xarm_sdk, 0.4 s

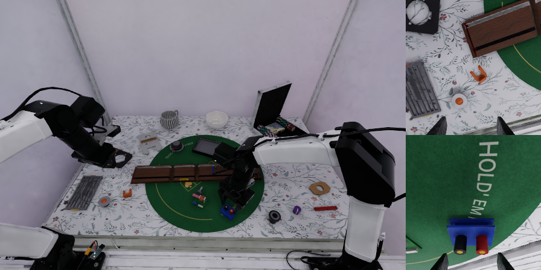R 174 -83 45, -19 19 -96, -64 -77 -2, 48. L 241 326 181, 25 -10 -96, -27 -96 3, 48. Camera -167 -1 655, 76 2 -65, 2 -100 0
right.set_servo_cartesian([173.7, -83.2, 45.3, -178.7, 15.4, -39.5])
right.set_gripper_position(430)
left.set_servo_cartesian([240.8, 325.6, 180.8, 178.5, -15.4, -15.2])
left.set_gripper_position(430)

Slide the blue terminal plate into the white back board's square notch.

right.set_servo_cartesian([173.1, -82.0, 28.7, -178.9, 14.6, -39.6])
right.set_gripper_position(427)
left.set_servo_cartesian([240.8, 325.6, 180.8, 178.6, -15.3, -15.2])
left.set_gripper_position(435)
